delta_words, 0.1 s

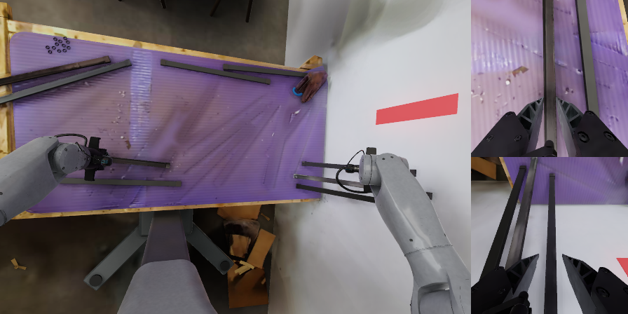R 662 647 -57, 61 79 -4, 7 -1 100, 39. L -216 930 -22, 27 96 -4, -13 0 -99, 20. Camera 967, 28 96 -2, 96 -28 0

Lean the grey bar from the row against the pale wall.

R left 16 down 4 away 7 ccw 1 tipleft 2 open 1 L left 1 up 1 away 2 tipaway 0 close 20
